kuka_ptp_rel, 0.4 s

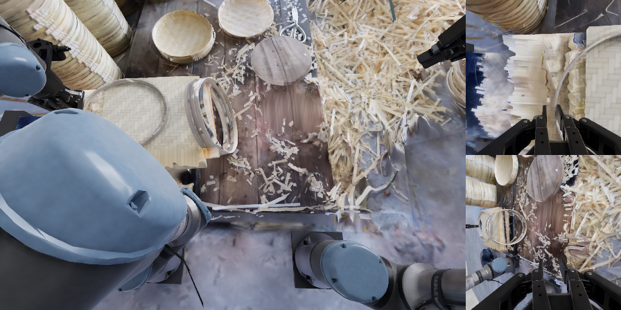R joints -112 -102 -77 -111 122 -35, 462 -429 418, -8 60 -80, 10 -79 -60, 31. L joints -44 -85 -114 -71 95 38, 385 486 278, -5 7 -100, 13 -99 -7, 21. Camera 68 6 821, 34 3 -94, 3 -100 -2

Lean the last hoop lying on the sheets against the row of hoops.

R: GRIP(31.7)
L: PTP_REL {A1 -0.04, A2 0.37, A3 0.37, A4 -0.47, A5 0.00, A6 -0.05}
L: GRIP(0.0)
